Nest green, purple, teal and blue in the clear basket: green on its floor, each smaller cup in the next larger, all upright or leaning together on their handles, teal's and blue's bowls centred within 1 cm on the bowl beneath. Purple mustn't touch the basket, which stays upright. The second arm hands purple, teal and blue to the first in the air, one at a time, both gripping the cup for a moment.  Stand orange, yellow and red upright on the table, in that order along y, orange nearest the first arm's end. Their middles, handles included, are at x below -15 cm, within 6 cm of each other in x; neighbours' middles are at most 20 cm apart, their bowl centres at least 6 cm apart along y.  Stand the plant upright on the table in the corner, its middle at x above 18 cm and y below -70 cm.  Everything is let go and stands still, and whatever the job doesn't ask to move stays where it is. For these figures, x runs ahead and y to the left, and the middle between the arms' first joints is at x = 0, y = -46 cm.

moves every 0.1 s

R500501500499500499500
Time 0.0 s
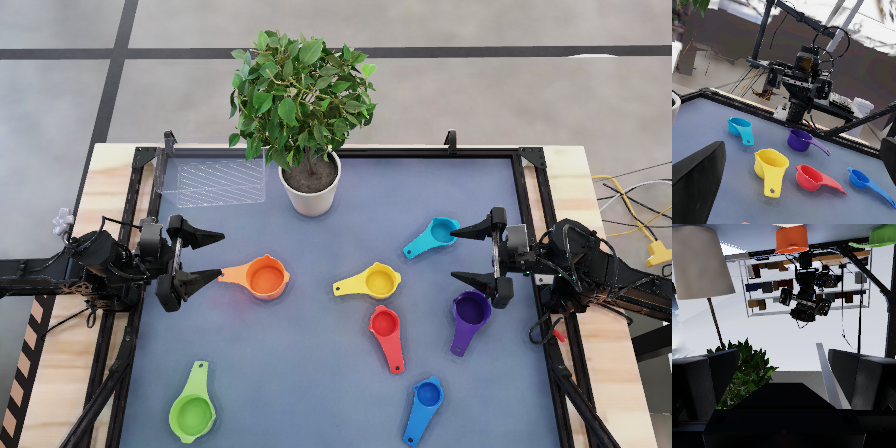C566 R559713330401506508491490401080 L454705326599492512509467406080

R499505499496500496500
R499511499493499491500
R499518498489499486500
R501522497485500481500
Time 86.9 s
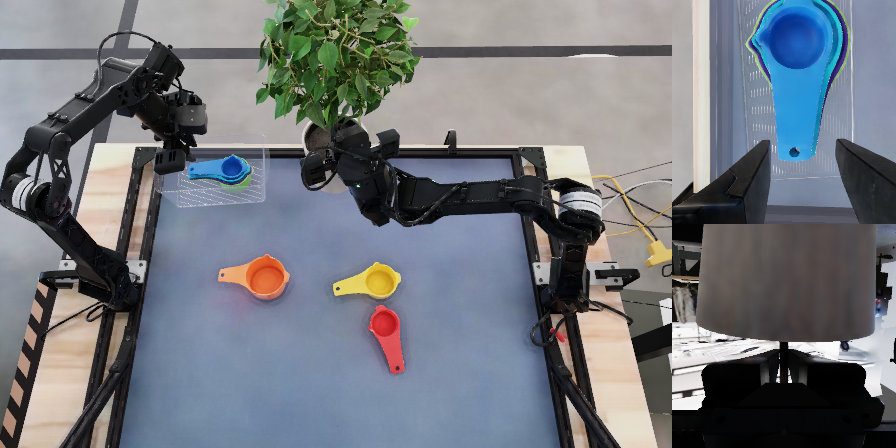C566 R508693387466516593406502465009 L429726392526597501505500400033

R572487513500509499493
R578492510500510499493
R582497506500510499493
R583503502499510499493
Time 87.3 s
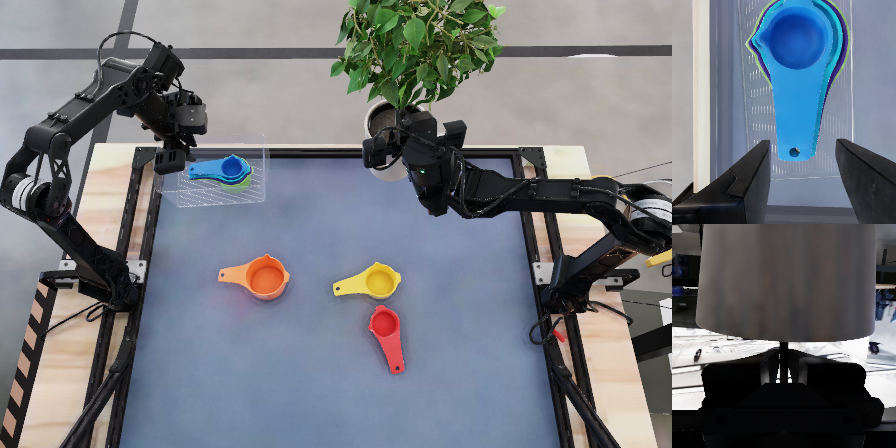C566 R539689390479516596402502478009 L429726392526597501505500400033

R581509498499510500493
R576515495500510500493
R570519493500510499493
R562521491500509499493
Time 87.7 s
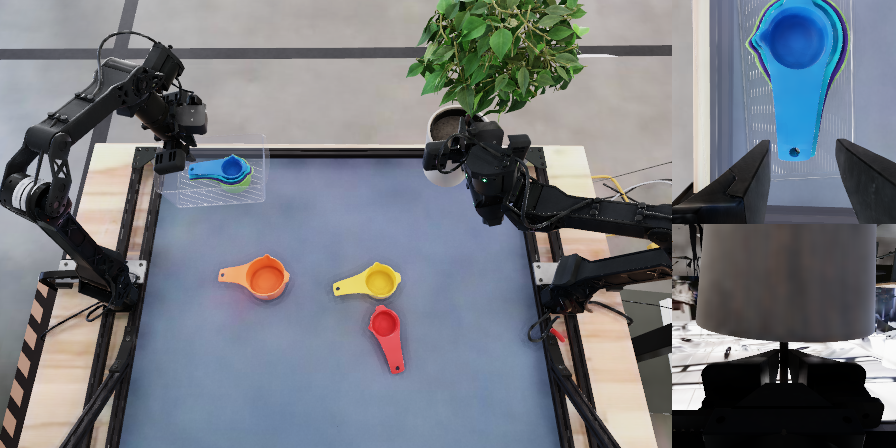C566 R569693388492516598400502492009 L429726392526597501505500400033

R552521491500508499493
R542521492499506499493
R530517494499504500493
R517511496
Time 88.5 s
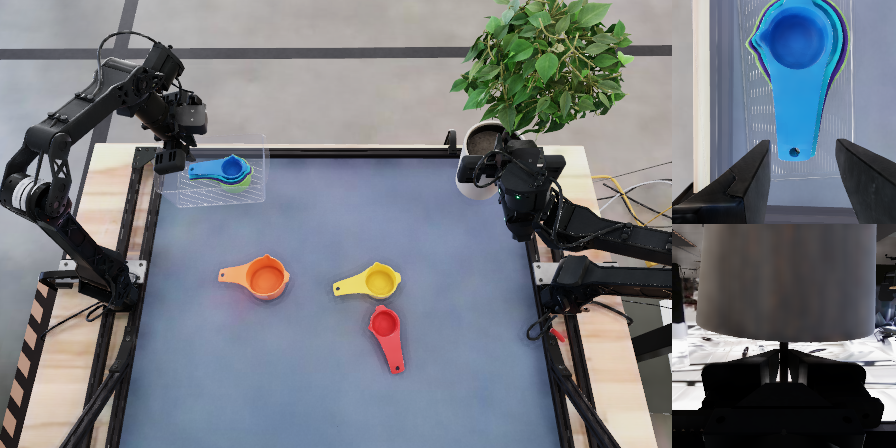C566 R586700385499516599400502499009 L429726392526597501505500400033

hold
L503500498500501500500
L511500494499503501500
L522500489499506503500
L533501481498509504500
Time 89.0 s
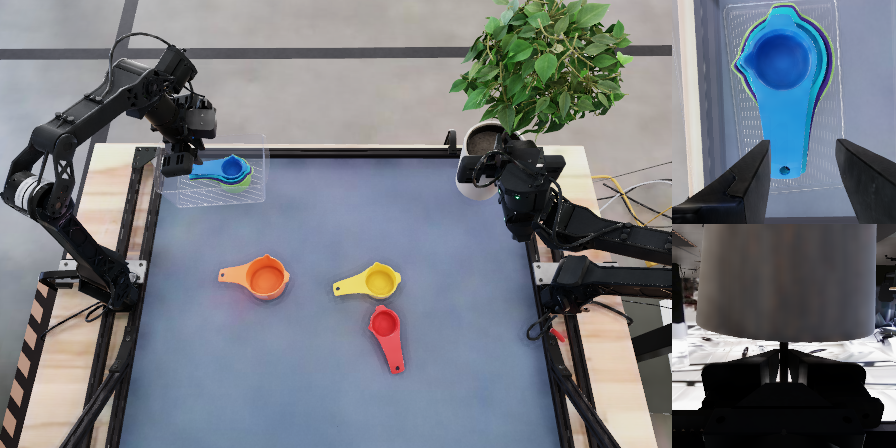C566 R586700385499516599400502499009 L435726389524597499499499400033

L540501474498512505500
L545500467499514506500
L547500461500515506500
L546501455500515507500
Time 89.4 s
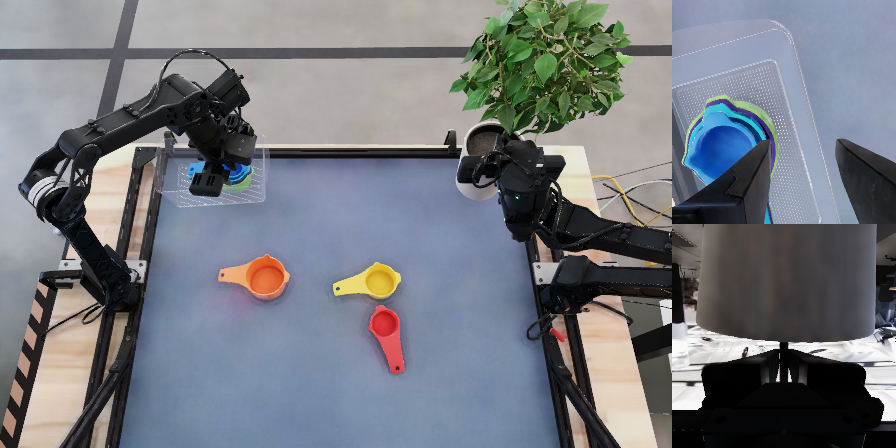C566 R586700385499516599400502499009 L452726375514599494480497402033

L544500449500516507500
L540500446502516507500
L534500445503515506500
L528501447503514506500
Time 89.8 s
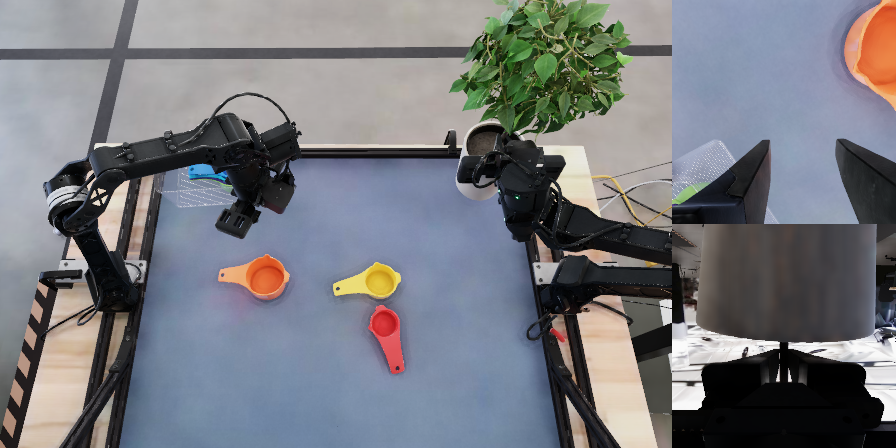C566 R586700385499516599400502499009 L467727354504600495459497409033

L521500452503513505500
L516500459503511504500
L510501469502508503500
L505501482502504502500
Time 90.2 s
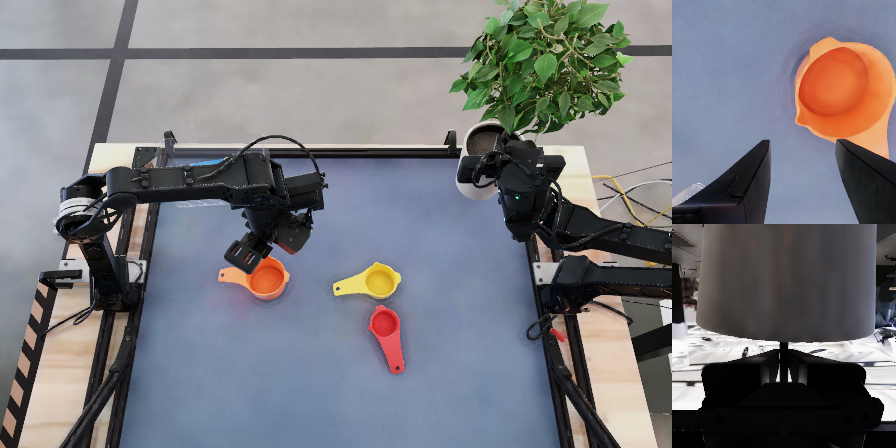C566 R586700385499516599400502499009 L473727339498600498447497415033

L502500493
hold
hold
hold
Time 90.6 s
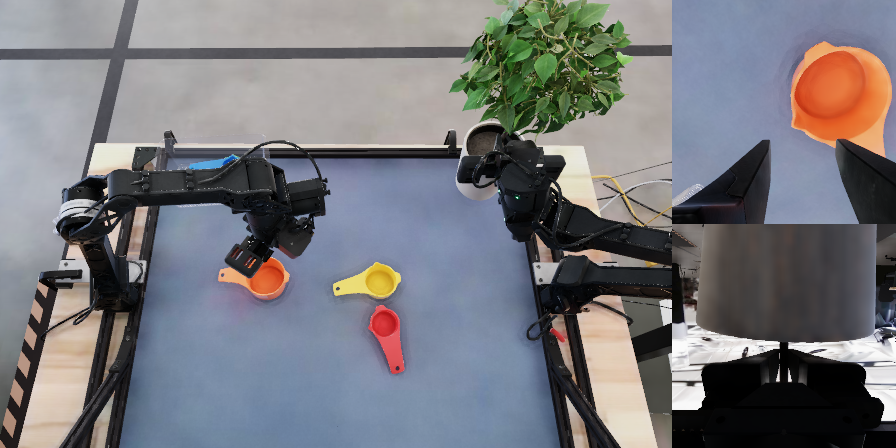C566 R586700385499516599400502499009 L473727338498600499447498415033

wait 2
R499503500 L500506500
R500506500 L501512499
R500508499 L500515500
R500506499 L500510500
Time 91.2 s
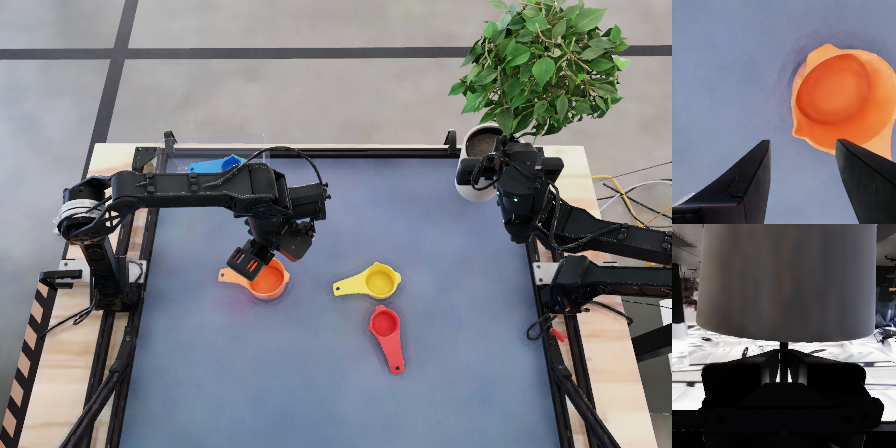C566 R586702385499516599400502499009 L473731338498600499447498415033

R500506499 L500511500
R500508499 L501513500
R500510499 L500515500
R500510499 L500515500
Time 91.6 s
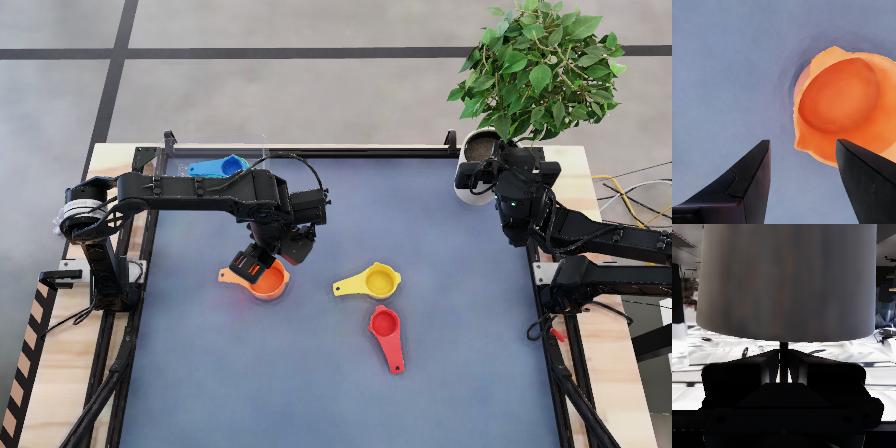C566 R585705384499516599400502499009 L473736338498600499447498415033

R500510499 L501515500
R501508499 L500513500
R500509499 L500513500
R500511499 L500514501
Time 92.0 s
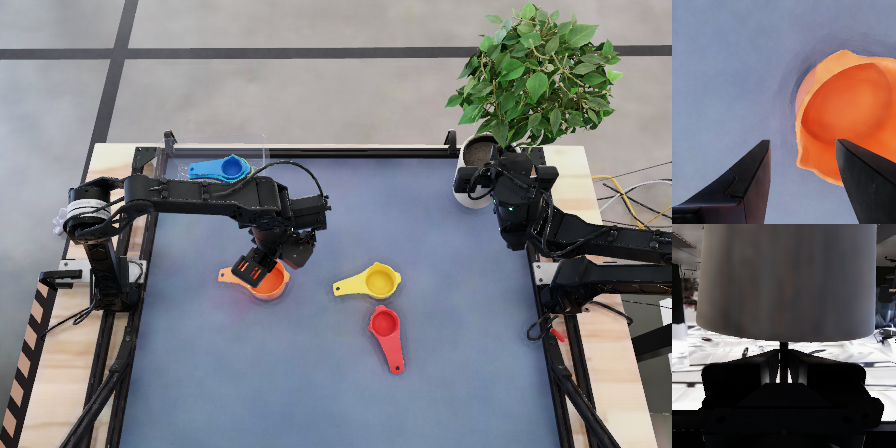C566 R586709384499516599400502499009 L473741338498600499447498415033

R500509500 L501511501
R500509500 L500511501
R500512500 L500513500
R500514500 L500514499
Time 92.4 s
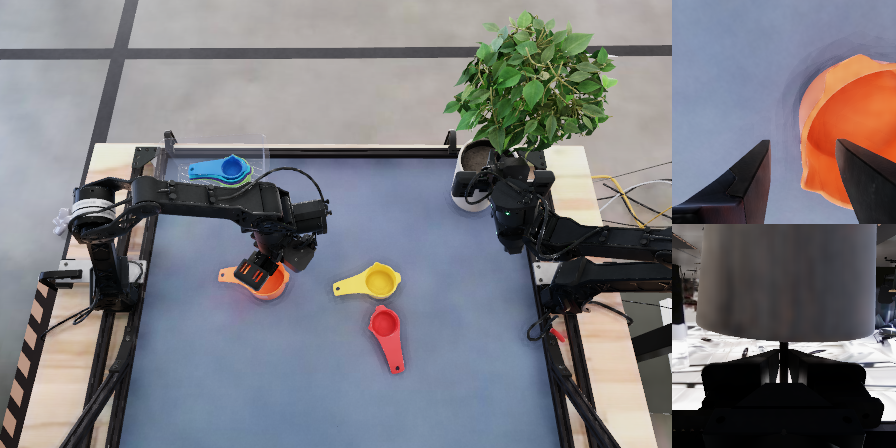C566 R585713384499516599400502499009 L473746338497600499447498415033

R500514500 L500513500
R501511500 L500511500
R501507500 L500511500
R500504500500501499540 L499506500499500500467
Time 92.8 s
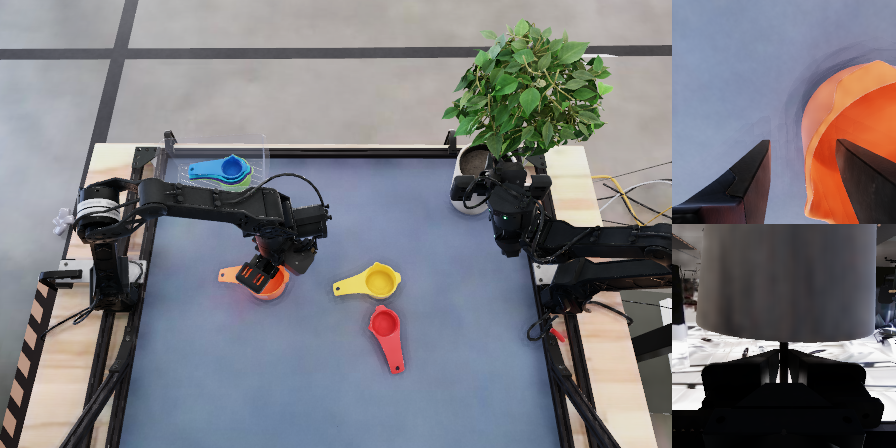C566 R586716384500515599400501499012 L473750338498600499447498415027

R500503500500501499540 L499503500499500500467
R501502499500500499540 L500500501500500500480
R501504499499499499520
R501505499499500498507
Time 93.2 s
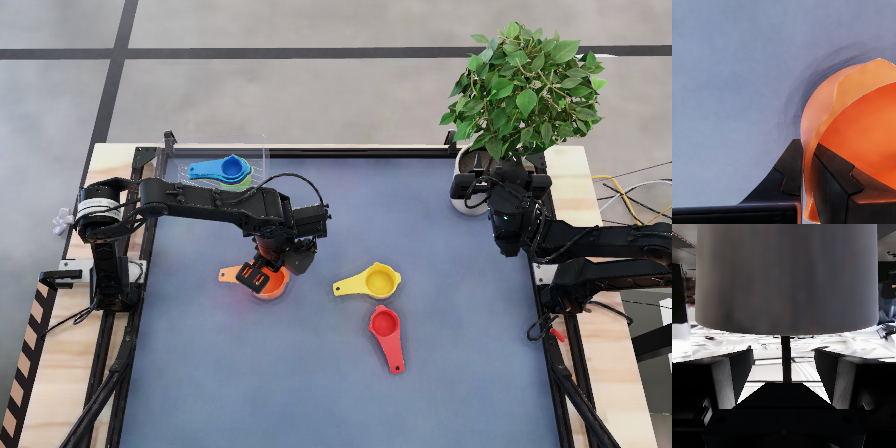C566 R586715384500514599400500500056 L473751338498600499447498415002

R501504500
R500504500
hold
R500500494 L500496499
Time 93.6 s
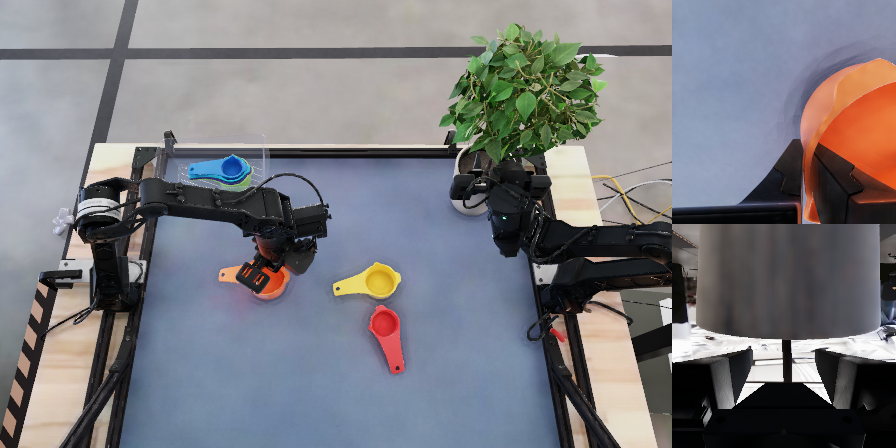C566 R586716384501515599400501500056 L473750338498600499447498415002

R500500488 L500492500
R500500490 L499494500
R500499490 L500492500
R500498488 L500489499
